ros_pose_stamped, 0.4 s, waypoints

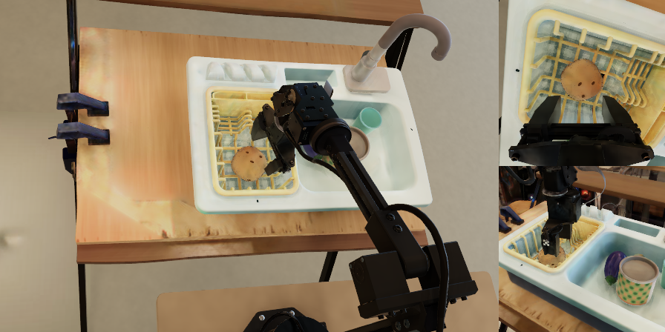R 295 6 95, 0 0 -100, 97 23 0, 49. Camera 11 253 757, 35 -29 -89, -15 -96 25
pose: {position: {x: 0.2945, y: 0.0058, z: 0.0949}, orientation: {x: -0.621, y: -0.784, z: -0.001, w: 0.001}}
gripper: {position: 0.0490}

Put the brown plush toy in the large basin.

pose: {position: {x: 0.2952, y: 0.0023, z: 0.0643}, orientation: {x: -0.625, y: -0.781, z: 0.002, w: 0.001}}
gripper: {position: 0.0500}
